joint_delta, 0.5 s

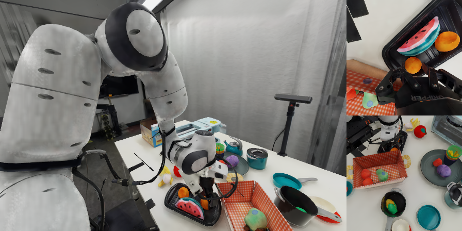R joints 15 24 -7 -143 11 167 12, 456 47 28, 0 0 -100, 23 97 0, 62. Camera 110 -280 590, 52 80 -29, 82 -56 -9

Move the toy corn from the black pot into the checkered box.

R511472487490491481508499
